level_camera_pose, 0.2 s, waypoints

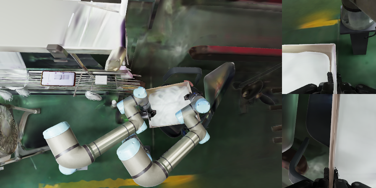R 495 1128 245, 19 89 42, -92 31 -24, 6. L 199 1214 68, 31 83 -45, -95 31 -9, 6. Camera 1800, 11 97 20, 99 -11 0
R624782311519589542408531476006 L550803267531583455405531491006

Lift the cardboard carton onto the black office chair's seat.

R632784314516589543406526480000 L555802273526585455404527496000
